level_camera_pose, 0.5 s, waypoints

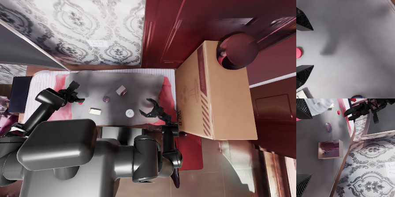R 29 1012 121, -81 29 51, 56 12 82, 103. L -488 1082 181, 9 98 16, 78 3 -62, 71. Camera 1165, 8 98 16, 100 -8 0
R507753280419529551556512582103 L378771295509598516578503438071

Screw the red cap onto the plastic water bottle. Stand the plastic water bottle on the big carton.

R507753258406526524525500597103 L373769287500600500572500431061
